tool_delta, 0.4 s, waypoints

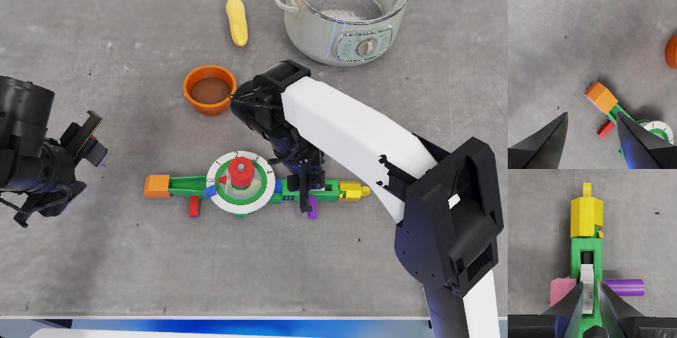R 112 643 313, 38 93 -2, -3 -1 -100, 11. L -226 543 276, 15 90 40, 60 -40 69, 40. Camera 706, 1 89 46, 100 -2 0

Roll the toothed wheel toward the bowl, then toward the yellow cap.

R511499510501499500499 L500500500500500500501
